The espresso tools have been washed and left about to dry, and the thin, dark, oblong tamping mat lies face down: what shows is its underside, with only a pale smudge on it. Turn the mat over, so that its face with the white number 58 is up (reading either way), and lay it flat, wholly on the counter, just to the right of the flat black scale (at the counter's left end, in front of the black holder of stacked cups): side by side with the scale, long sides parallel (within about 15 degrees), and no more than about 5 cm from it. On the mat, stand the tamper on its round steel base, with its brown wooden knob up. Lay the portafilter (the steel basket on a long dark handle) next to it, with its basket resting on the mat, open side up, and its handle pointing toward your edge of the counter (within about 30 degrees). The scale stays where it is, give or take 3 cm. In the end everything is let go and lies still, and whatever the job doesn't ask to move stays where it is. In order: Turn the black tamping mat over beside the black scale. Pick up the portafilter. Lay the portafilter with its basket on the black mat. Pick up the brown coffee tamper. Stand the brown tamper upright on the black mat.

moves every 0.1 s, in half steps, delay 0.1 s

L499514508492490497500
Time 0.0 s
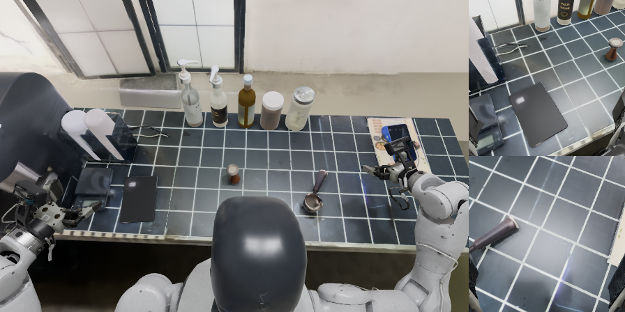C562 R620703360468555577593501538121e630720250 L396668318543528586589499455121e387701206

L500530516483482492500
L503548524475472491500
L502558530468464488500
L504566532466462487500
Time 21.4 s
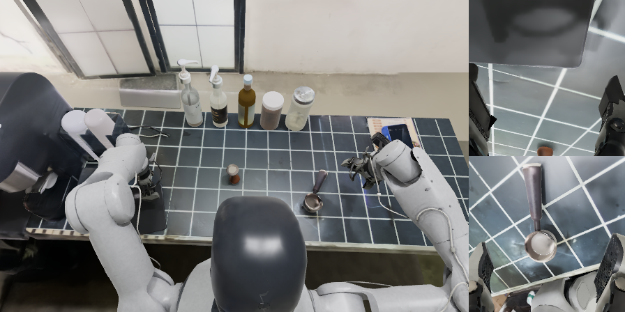C562 R603715348492593535577528443096e626661254 L416750350505599489479511597098e427638298

hold
Le496502501
Le492502499
Le492502499
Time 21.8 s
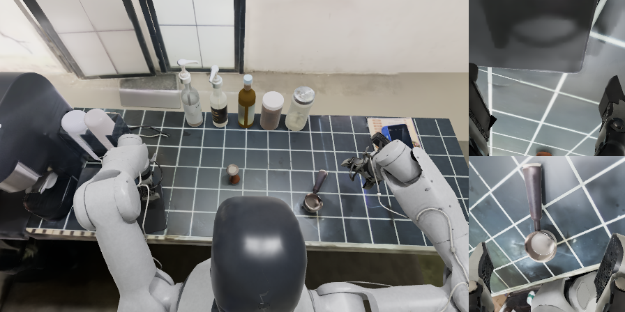C562 R603715348492593535577528443096e626661254 L416750350504599489478512597098e430638299

Le492502499
Le492502499
Le492502499
L500512502
L500526502
L498536502
L498540502498498500500e568532539
L500534498e582530537
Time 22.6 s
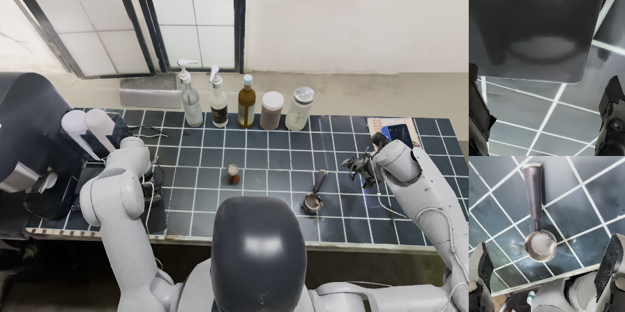C562 R603715348492593535577528443096e626661254 L417756350505599489478512597098e432641302

L491526491
L495514480
L502508473500502500500
L503502465500506500500
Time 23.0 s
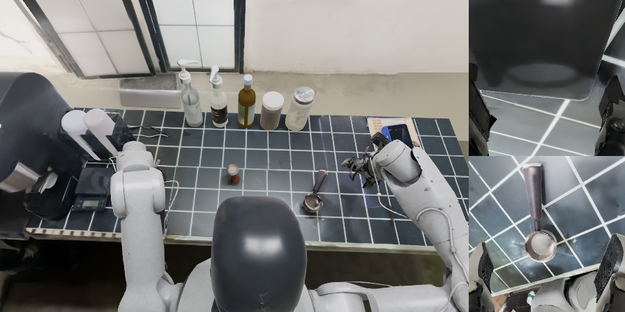C562 R603715348492593535577528443096e626661254 L416761348504599488478512597098e442644306

L505498461500508500500
L510498452498510500500e518480481
L511500450498512500500e518480481
L507500449498512500500
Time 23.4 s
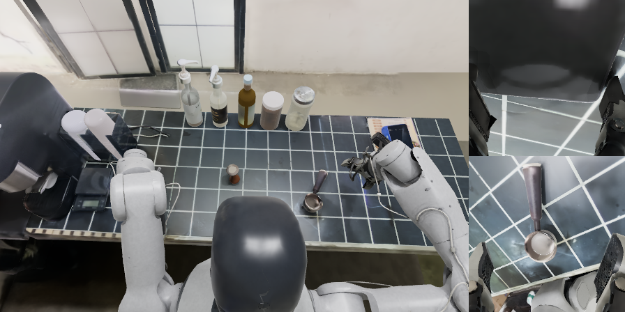C562 R603715348492593535577528443096e626661254 L417761340503599489484512598099e444641303

L507498451498510500500
L508498458500508498500
L508500469500508498500
L505500479
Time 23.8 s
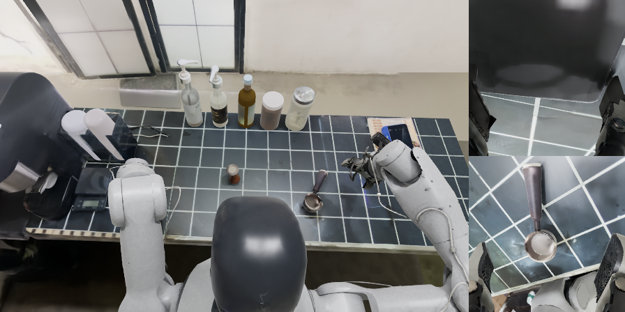C562 R603715348492593535577528443096e626661254 L418761332502599489491511599099e445637300

L505502489
L503502494
L503502495
L503502495
L503502495
L503502495
L503502495
L501502496
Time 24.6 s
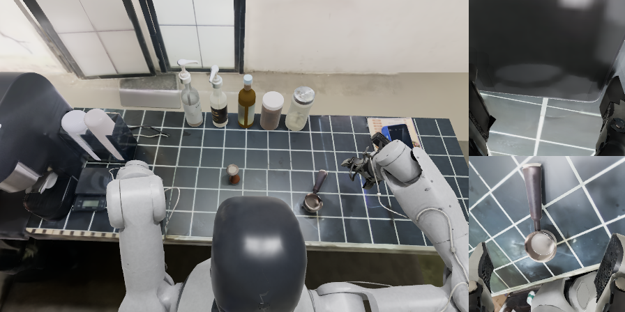C562 R603715348492593535577528443096e626661254 L418761331502599489492512599100e445637299

hold
hold
L498486498
L496470501502500502500
L476460503517500504495
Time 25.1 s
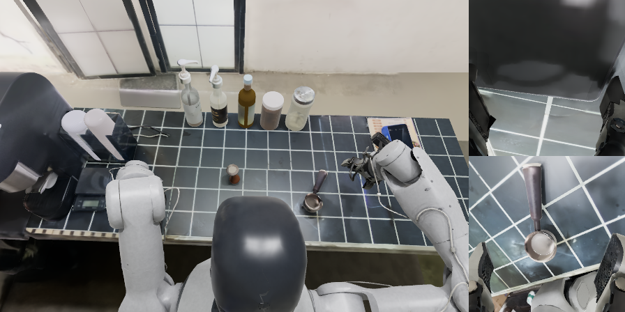C562 R603715348492593535577528443096e626661254 L419759330503599487492513599100e445635298

L458454502529502504495
L436462487541500502488
L423468480549498503491
L415474469551496503486
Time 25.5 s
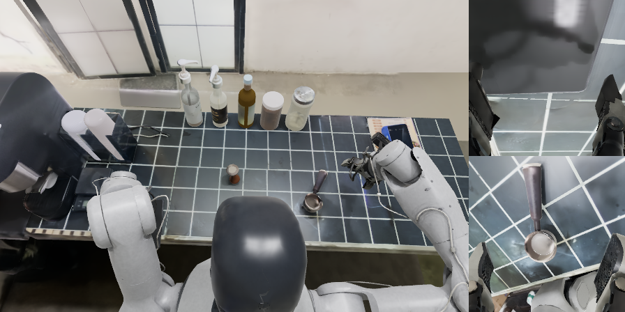C562 R603715348492593535577528443096e626661254 L410753328501600510495491599090e440628287

L413474472553498503490e425474426
L422480462551496503485e418484431
L432484459553496503490
L450494446553496503488
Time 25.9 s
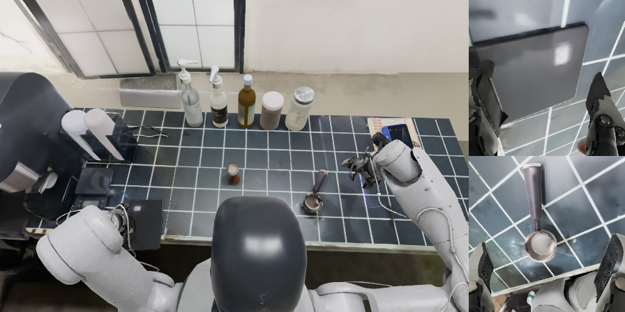C562 R603715348492593535577528443096e626661254 L395749321500589546497454589073e426624275

L461502435551494503492
L473510425548496497489
L479510448526494498493e415536467
L486512472504494499500e465510464
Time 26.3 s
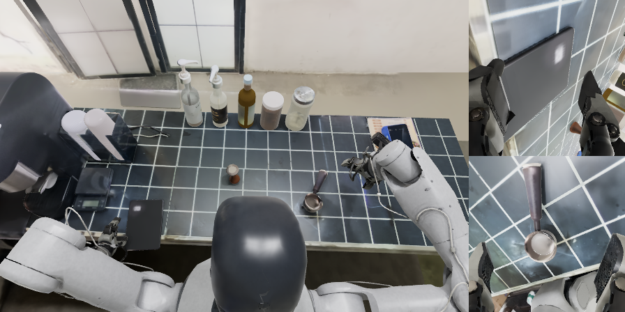C562 R603715348492593535577528443096e626661254 L390750310500568573498427568060e408630271

L489492506
L488494504
L488494504
L488496502
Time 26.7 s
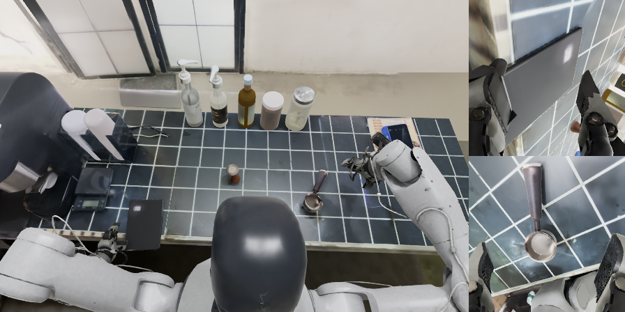C562 R603715348492593535577528443096e626661254 L390750308500567574497426567058e404631267

L492496501
L494498501
hold
hold
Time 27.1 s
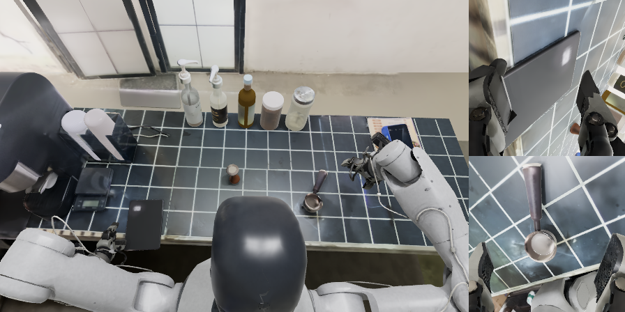C562 R603715348492593535577528443096e626661254 L389750308499567575497425567058e404631267

L500500500500500500486
L500500500500500500486
L500500500500500500491
hold
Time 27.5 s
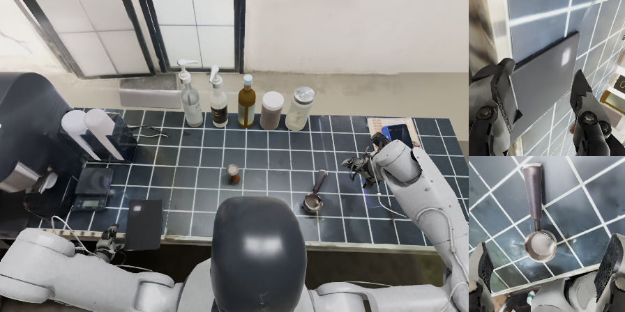C562 R603715348492593535577528443096e626661254 L389750308499567575497425567046e404631267

hold
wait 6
L494504485512500500500
L490508469522500501500
L492526443532498500505
